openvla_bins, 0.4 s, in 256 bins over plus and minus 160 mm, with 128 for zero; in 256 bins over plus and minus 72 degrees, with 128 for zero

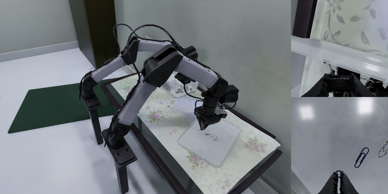R 267 142 812, -1 80 60, 42 54 -73, 6. L 258 -80 1084, 39 75 53, -68 63 -39, 23. Camera 631, 0 -80 -59

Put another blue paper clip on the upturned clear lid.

128 128 128 128 128 128 0 128 128 127 128 128 128 0
